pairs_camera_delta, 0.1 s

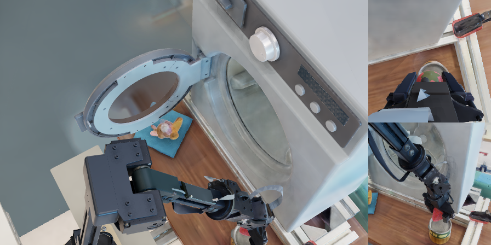R 130 195 852, 25 38 89, 29 85 -44, 40. Camera 936, 0 -48 -88

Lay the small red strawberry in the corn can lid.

position x=+1 y=+8 z=+5 rotation rx=+0.2 ry=+0.3 rz=+1.2 grip=-7
